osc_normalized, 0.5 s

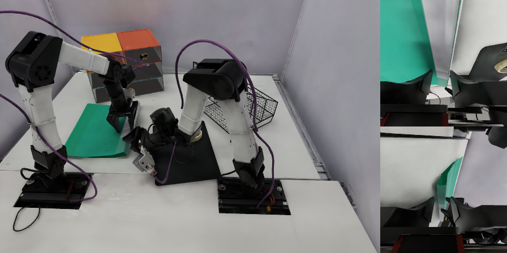R 164 109 29, -6 90 -43, -6 43 90, 47. L 249 145 31, 0 -11 -99, 6 -99 11, 47. Camera -437 -137 637, 76 3 -65, 4 -100 0

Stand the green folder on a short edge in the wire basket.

[-0.007, 0.100, 0.000, -0.004, -0.002, 0.006, -0.03, -0.001, 0.003, 0.002, 0.004, 0.001, 0.000, 0.03]
